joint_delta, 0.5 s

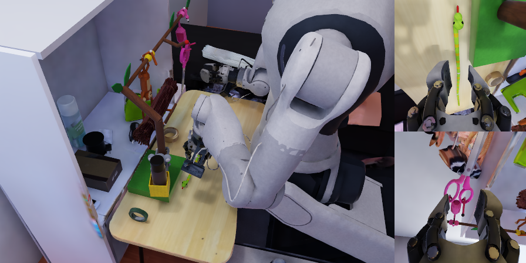R joints -47 -30 -33 -84 -161 -32 82, 401 -381 137, 100 -6 -2, 6 99 -16, 45. L joints 75 -78 -29 -91 -91 31 74, 311 40 54, 24 0 -97, 97 -1 24, 28. Camera 53 802 957, 22 -69 -69, -95 -30 0

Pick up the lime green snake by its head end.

R500500500500500500500499 L505494539567582442417501
